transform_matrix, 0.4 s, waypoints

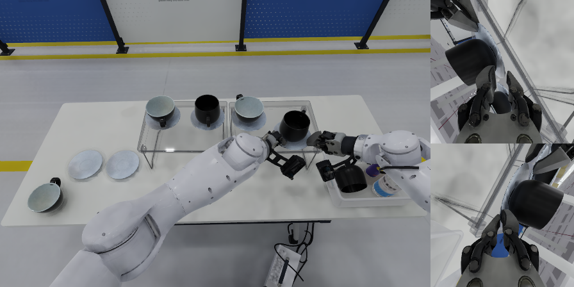R 592 -286 159, 57 59 -57, 30 50 81, 5. L 587 -172 166, 56 -60 -57, -29 50 -81, 22. Camera 157 31 780, 57 1 -82, -1 -100 -2
right matrix: -0.765 0.305 0.567 0.592 0.636 0.497 0.590 -0.286 -0.102 0.812 -0.574 0.159; gripper: 0.005
left matrix: -0.776 -0.294 0.559 0.587 -0.623 0.501 -0.601 -0.172 -0.103 -0.814 -0.572 0.166; gripper: 0.022

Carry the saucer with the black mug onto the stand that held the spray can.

right matrix: -0.722 0.340 0.602 0.592 0.684 0.478 0.551 -0.286 -0.101 0.810 -0.578 0.161; gripper: 0.000
left matrix: -0.775 -0.294 0.560 0.575 -0.624 0.500 -0.601 -0.143 -0.104 -0.814 -0.571 0.192
